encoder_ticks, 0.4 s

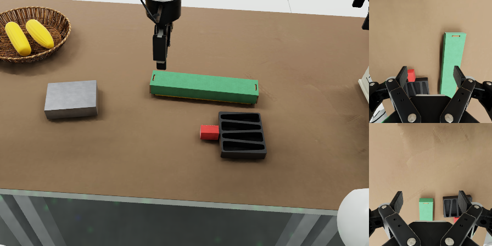R joints -7 -15 3 -117 2 100 90, 472 -405 289, -1 0 -100, -100 6 1, 87. L joints -38 2 -4 -114 -2 117 -124, 439 28 180, 1 -1 -100, 100 -6 1, 84. Camera -246 -17 721, 66 -1 -75, 3 -100 4
1969,1877,2078,714,2069,3189,3070,87,1616,2071,1998,755,2022,3375,634,84

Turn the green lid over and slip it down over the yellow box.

1969,1877,2078,714,2069,3189,3070,88,1617,2051,1999,742,2018,3361,637,84
